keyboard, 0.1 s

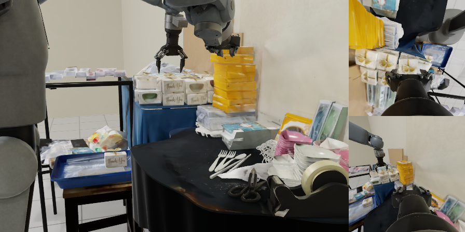R 156 50 958, 28 38 88, 95 -1 -30, 25. L -19 148 1380, -8 98 19, -92 0 -39, 99. Camera 379, 0 24 97, 100 0 0

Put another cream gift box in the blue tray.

L> a1 f2 w1
